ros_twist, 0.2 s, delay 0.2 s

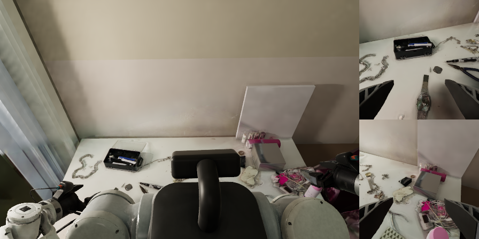R 252 -405 245, 76 30 -58, 38 -93 1, 80. L 254 392 124, 75 -34 -57, -40 -92 1, 80. Camera -191 43 876, 75 1 -67, -1 -100 -1

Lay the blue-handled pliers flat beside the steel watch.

right_twist: {linear: {x: 0.000, y: 0.000, z: 0.000}, angular: {x: 0.00, y: 0.00, z: 0.00}}
right_gripper: {position: 0.080}
left_twist: {linear: {x: 0.018, y: -0.038, z: -0.012}, angular: {x: 0.15, y: 0.01, z: -0.42}}
left_gripper: {position: 0.067}
